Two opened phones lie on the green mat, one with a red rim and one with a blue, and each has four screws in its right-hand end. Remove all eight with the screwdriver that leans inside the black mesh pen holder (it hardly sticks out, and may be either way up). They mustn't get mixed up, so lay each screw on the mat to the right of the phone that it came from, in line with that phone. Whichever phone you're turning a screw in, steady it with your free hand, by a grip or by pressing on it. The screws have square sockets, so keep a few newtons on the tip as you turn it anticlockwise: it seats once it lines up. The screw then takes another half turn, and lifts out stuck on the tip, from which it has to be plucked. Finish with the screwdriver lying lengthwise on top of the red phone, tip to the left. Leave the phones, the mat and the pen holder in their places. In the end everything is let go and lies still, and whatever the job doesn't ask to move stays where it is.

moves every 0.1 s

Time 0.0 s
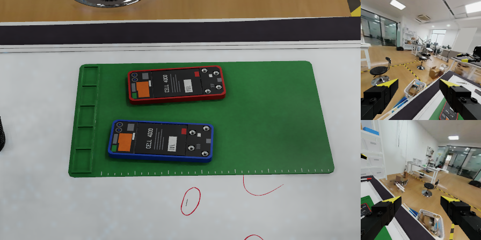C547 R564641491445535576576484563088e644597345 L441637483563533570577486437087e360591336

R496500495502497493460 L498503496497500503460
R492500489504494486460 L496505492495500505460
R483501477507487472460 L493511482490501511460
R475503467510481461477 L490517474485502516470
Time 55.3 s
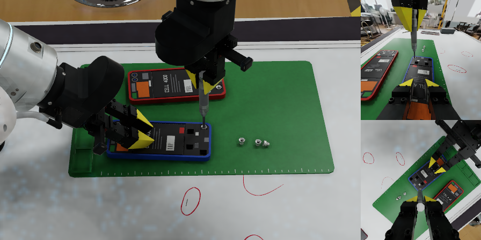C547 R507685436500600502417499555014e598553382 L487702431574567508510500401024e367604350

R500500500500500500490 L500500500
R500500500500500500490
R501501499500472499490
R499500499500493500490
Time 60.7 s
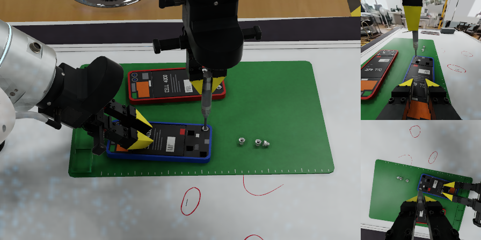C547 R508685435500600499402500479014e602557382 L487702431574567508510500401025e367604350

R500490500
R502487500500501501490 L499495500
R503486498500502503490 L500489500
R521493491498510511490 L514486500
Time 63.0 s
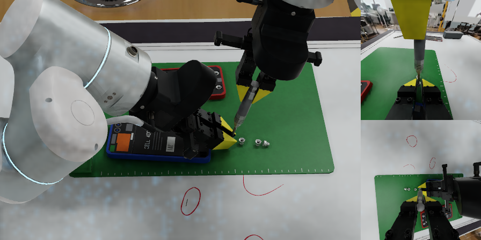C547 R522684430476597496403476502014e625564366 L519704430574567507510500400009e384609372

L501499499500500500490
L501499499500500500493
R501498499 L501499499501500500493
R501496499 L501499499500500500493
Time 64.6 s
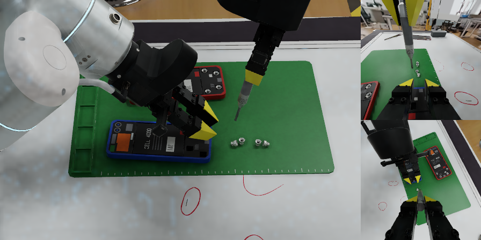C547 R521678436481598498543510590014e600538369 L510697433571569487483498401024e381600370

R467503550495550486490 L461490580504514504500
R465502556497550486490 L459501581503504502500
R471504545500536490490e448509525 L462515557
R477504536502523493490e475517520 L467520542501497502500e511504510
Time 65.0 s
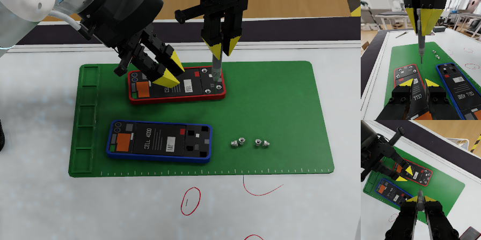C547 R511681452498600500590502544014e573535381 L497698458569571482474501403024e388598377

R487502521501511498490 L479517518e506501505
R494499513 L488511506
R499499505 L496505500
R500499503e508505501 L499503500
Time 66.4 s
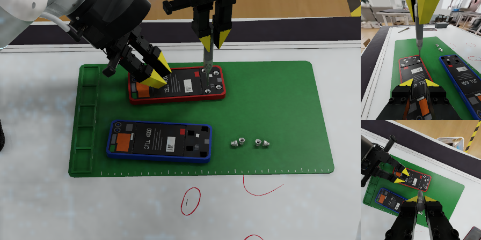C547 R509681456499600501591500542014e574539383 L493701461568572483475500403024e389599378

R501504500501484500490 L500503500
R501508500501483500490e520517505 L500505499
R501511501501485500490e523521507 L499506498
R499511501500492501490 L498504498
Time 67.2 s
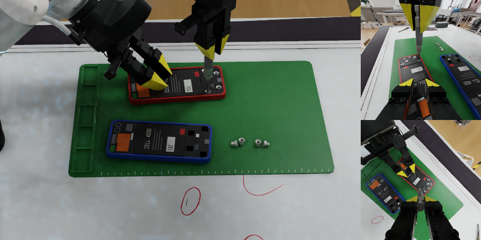C547 R509686456498600503566499575014e583547386 L493703461568571483476500403025e390600378

R501504497499468500490 L497503498
R501504497499458500490 L497503498
R501504497499448499490 L497503498
R501503497499446499490 L497503498
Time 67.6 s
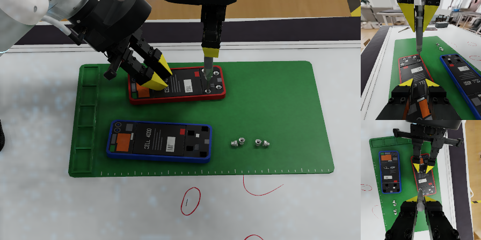C547 R509686456497600501501499600014e589552386 L493703461568571483475501403025e390600378

R501503498499446500490 L497503498
R501502498499446500490 L497503498
R501502498500446500490 L497503498
R500502499500446500490 L497503498
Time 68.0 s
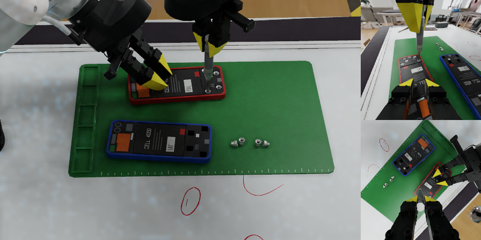C547 R509686456498600499425499566014e593557387 L493703461568571483475501403025e390600378

R501502499499447499490e502507502 L497503498
R500501499500446499490e501506502 L497503498
R500501499500445500490 L497503498
R501501499499445500490 L497503498
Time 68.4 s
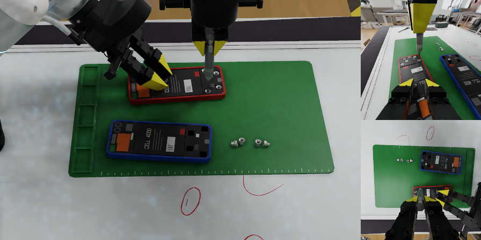C547 R510685456500600498401500486014e595561387 L493703461568571483475501403025e390600378

R501501499500446500490 L497503498
R500501499500446500490 L497503498
R500501499500446499490 L497503498
R500501499500446499490 L497503498
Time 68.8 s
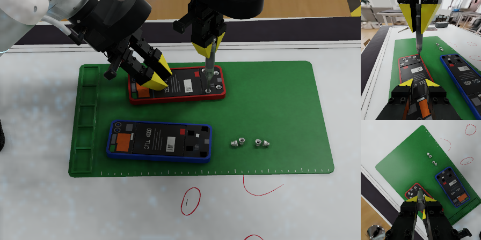C547 R510685456502600499446500416014e596564388 L493703461568571483475501403025e390600378

R500501499500445500490 L497503498
R500501499500447500490 L497503498
R501501499500449500490e503501499 L497503498
R501500499500467500490e501499499 L497503498
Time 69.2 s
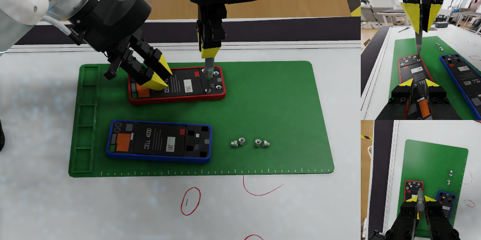C547 R509685457502600501519500402014e598566387 L493703461568571483475501403025e390600378

R501499499500484499490 L497503498
R500495500500493499490 L498502498
R500491500 L498501498
R501487500500502501490 L499495499
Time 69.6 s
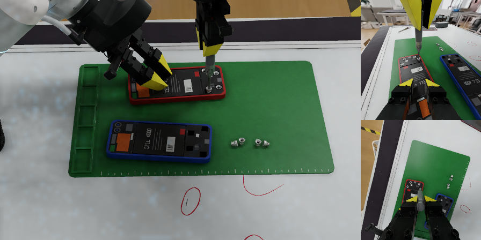C547 R510683457503600501528500404014e599565387 L493702460568571483476500403025e390599378

R502484500500504501490 L500489499
R512489502501522504490 L507486501
R520494503501540507490 L514486501
R534501503499549508490 L527492501
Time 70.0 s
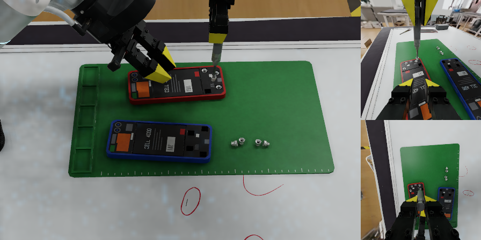C547 R514679458496600502485501401014e604564383 L496698461568572484476500403025e391597379

R538504503497553509490 L538497502
R539505502495554509490 L544499501
R539505502493554509490 L543501502
R538505502492554509490 L541502503
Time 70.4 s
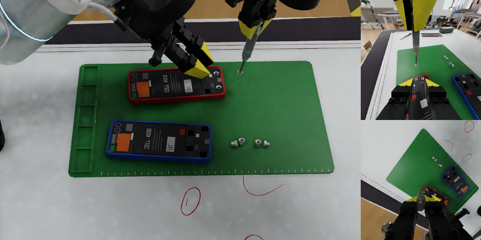C547 R528680461483598503417487445014e615564375 L512697463568571483476500403025e399599385

R538506502491554510490 L540502503
R538506501489552510490 L540502503
R538506501487552510490 L540502503
R528510501490537507490 L538505501
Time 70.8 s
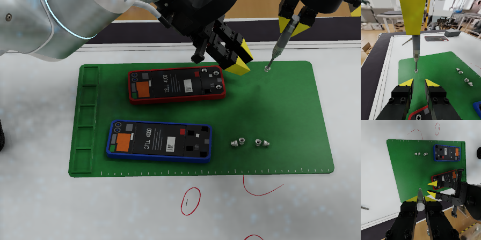C547 R541681463472596505406471520014e623565368 L529697464568571483476500403025e410600391

R519515499493522505490 L535507500
R508512498496511503490 L526513498e528495512
R505508499 L518518496e525495510
R501503501 L510518493
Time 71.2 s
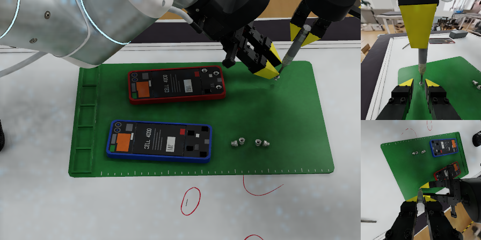C547 R544685462469595505411469535014e624567367 L539701464569571483476501403025e420599395

L505514494
L501508497
L499504499
hold
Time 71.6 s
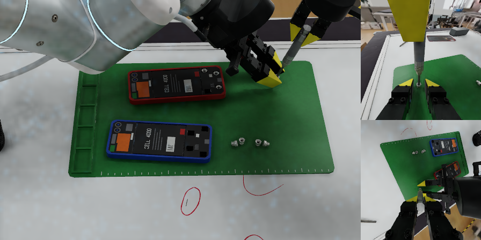C547 R544685462469595505411469535014e624567367 L540704463568572483475500403025e422599396

hold
hold
hold
L500500499500500500476
L499500498500500500476
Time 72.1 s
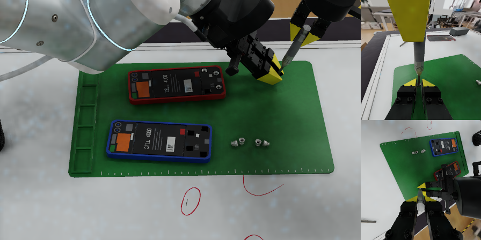C547 R544685462469595505412469535014e624567367 L540703463568572483475500403010e422599396

L499500498500500500490
L499501499500500500494
R501498499 L500501499500500500494
R502495499 L500501499500500500494
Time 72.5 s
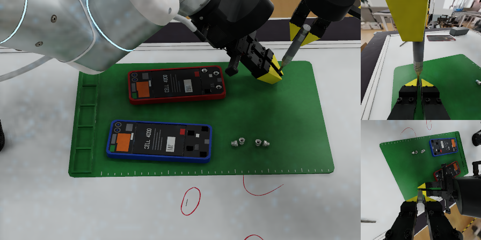C547 R544685462469595505412469535014e624567367 L540703463568572483475501403008e422599396

R504489499499503500490 L500501499
R505484499498506500490 L500502499
R503486499493524502490 L500503499
R500490499488541503490 L500503499
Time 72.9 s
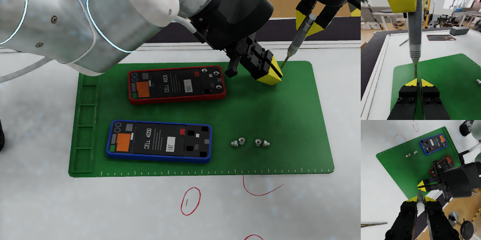C547 R546680463468595506426471561014e624562366 L540704463568572483475501403008e422599396

R500495497485547503490 L500502499500500500518
R501498495484550504490 L500501500500500500518
R498500494483550503490 L496494501500500500512
R496501492482549503490 L492488502
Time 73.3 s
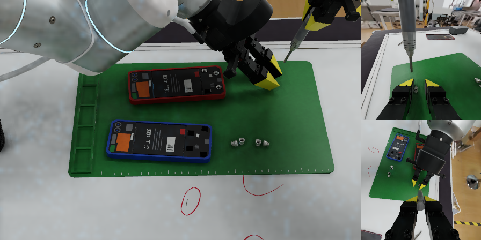C547 R546677463468594508496490599014e615552367 L538704463567572483475500403024e420599395

R474502492485546497490 L477482504
R455504489486543491490 L465479504
R430505485487538488490 L447484504
R421506484488537486490 L436490501
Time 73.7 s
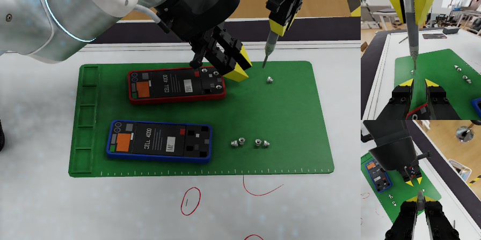C547 R531678461486599506563504578014e590538376 L523699462567573482474500403024e407598389

R431507488493528488490 L430495497
R444508492496520490490e449501515 L429496496
R469506494497510495490e487508510 L442500497
R484500504 L454505499
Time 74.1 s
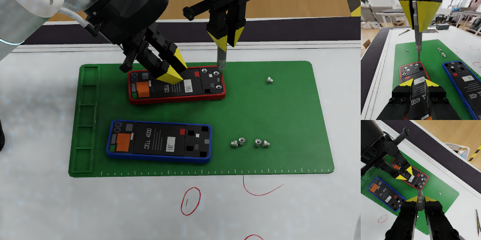C547 R514681457499600501581500559014e570536382 L497700461567572483475501403024e392597380

R498498505 L476506498
Re516508502 L489505500
Re516507502 L497503500
R499499503
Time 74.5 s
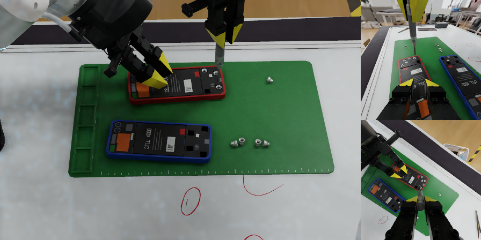C547 R514681458498600502581501559014e573537382 L493701460567572483475501403024e390597378

hold
hold
hold
hold
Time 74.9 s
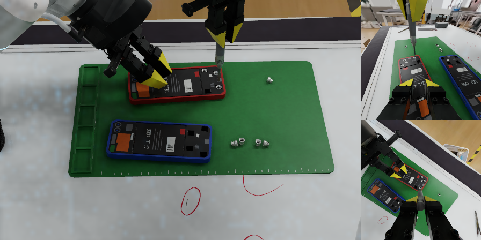C547 R514681458498600502581500559014e573537382 L493701460568572483475501403024e390597378

hold
hold
hold
hold
R500503500 L500501500
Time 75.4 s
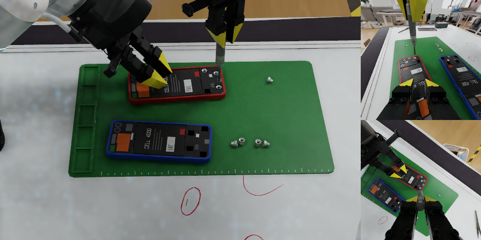C547 R514681458498600502581500559014e574538383 L493701460568572483475501403024e390598378

R500505501 L500503500
R500509501e513513505 L499505499
R499511502501501500490e517517506 L499506499
R499510501 L499504499
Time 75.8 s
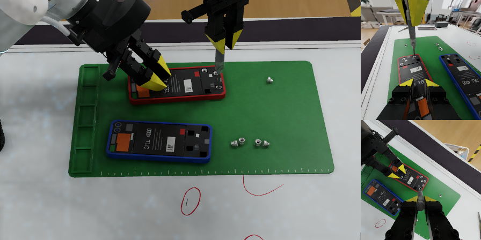C547 R514685458499600502581500558014e578542384 L493703460568572483476501403024e390598378

R501509499500499500490 L499503499
R501506498500490500490e515512503 L499503499
R500505497500482500490e520515502 L499503499
R500504498499474501490 L499503499
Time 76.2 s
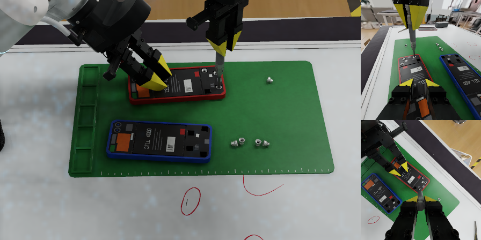C547 R514686459498600503568500573014e583546385 L493703460568571483476501403024e390599378

R500504497499467500490 L499503499
R501504497499457499490 L499503499
R501504497499448499490 L499503498
R501503497499446500490 L498503498
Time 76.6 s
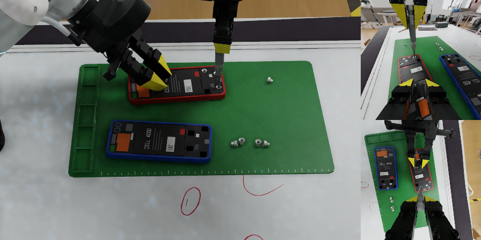C547 R514686459497600501503499600014e589551386 L493703460568571483476501403025e390599378

R501503498499446500490 L498503498
R501502498499446500490 L499503499
R501502499500446500490 L499503499
R501502499500446500490 L498503498
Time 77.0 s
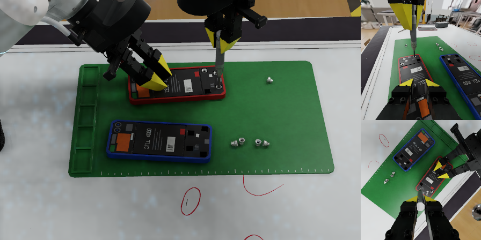C547 R514686459497600498426499568014e594557386 L493703460568571483476501403025e390599378

R500502499500446499490e502508502 L498503498
R500501499500446499490e501507503 L499503498
R500501499500445499490 L499503499
R500501499499446500490 L499503499
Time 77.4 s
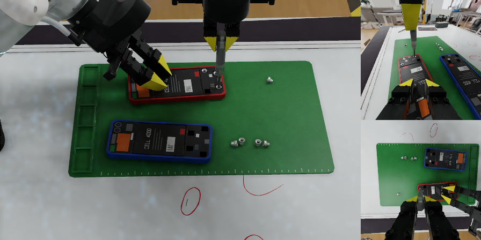C547 R514686459500600498401500488014e596560387 L493703460568571483476501403025e390599378

R500501499499446500490 L498503498
R500501499500446500490 L498503498
R500501499500445500490 L499503498
R500501499500445499490 L499503498
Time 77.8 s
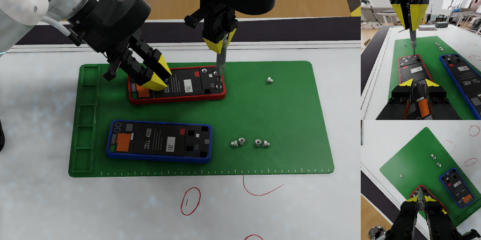C547 R514685459502600498444500417014e598564387 L493703460568571483476501403025e390599378

R500501499500446499490 L498503499
R500501499500447500490 L498503498
R501501499500449500490 L498503498
R501500499500468500490e502499498 L499503498
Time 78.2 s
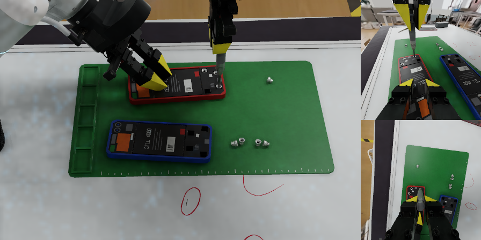C547 R514685459502600500516500401014e600566387 L493703460568571484476501403025e390599378

R501499499500485500490e500498499 L499503498
R501494499500493500490 L499502499
R500490499 L500501499
R500486500500502500490 L500495499
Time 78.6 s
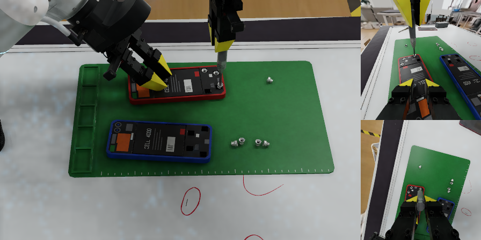C547 R514683459503600500525499403014e600565386 L493702460568572483476501403025e390598378

R501484500501505501490 L501489500
R508488502501523504490 L508486501
R516494502501541507490 L515486501
R525500502499549508490 L527492501
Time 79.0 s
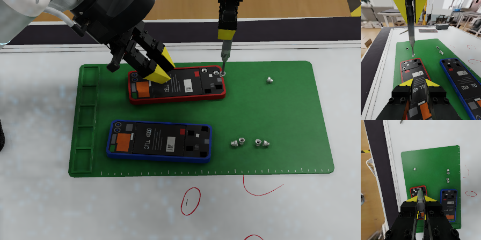C547 R517679460496600502481501402014e605563382 L496698461568572484476500403025e391596379

R529504500497553509490 L536496502
R529505501495554510490 L541499501
R530505499494554510490 L539500503
R530505499492554509490 L538501503
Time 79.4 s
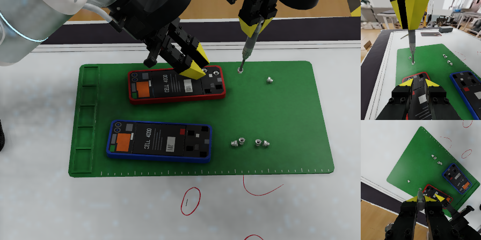C547 R528680462483598503415487449014e614564376 L510698462568572484476500403025e398597384

R529505498490553510490 L538501503
R527505500488552510490 L538502502
R528506499487550510490 L537502503
R520510500491534507490 L534505502
